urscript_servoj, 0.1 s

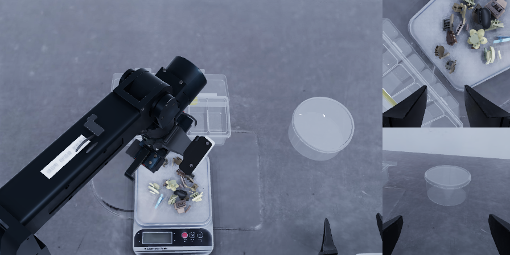R joints 0 1 1 -13 -5 -3, 238 -291 112, 97 8 -22, 9 -99 4, 88. L joints -39 121 117 -75 -3 88, 368 40 120, 16 -6 -99, -81 57 -17, 37. Camera 8 14 892, 46 -3 -89, 2 -100 4
servoj([-0.0069, 0.0120, 0.0124, -0.2199, -0.0842, -0.0535]) # right
rq_move(0) # right
servoj([-0.6732, 2.1047, 2.0433, -1.3076, -0.0592, 1.5340]) # left
rq_move(149) # left

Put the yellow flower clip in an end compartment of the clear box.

servoj([-0.7139, 2.1422, 2.0772, -1.3940, -0.0425, 1.5409]) # left
rq_move(150) # left
